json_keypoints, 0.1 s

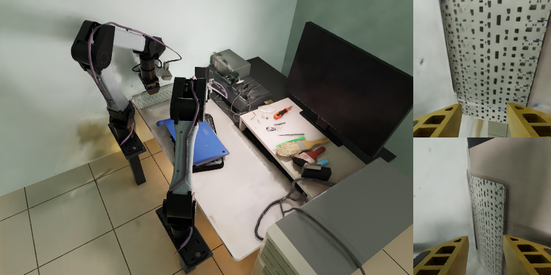R 318 313 43, 4 87 -48, -6 -48 -87, 34. L 183 391 57, 1 24 -97, -4 -97 -24, 43. Camera -123 -568 787, 36 58 -73, 84 -53 -1
{"right": {"points": [313.7, 208.2, 100.9, 320.0, 326.2, 66.5, 316.8, 300.1, 19.1]}, "left": {"points": [182.6, 362.2, 173.5, 182.0, 360.0, 49.4, 184.5, 421.3, 64.4]}}

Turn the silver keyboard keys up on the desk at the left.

{"right": {"points": [314.2, 213.3, 103.2, 319.7, 332.5, 73.7, 317.8, 309.1, 26.4]}, "left": {"points": [181.3, 359.9, 171.4, 179.7, 354.1, 47.4, 183.0, 416.2, 60.8]}}
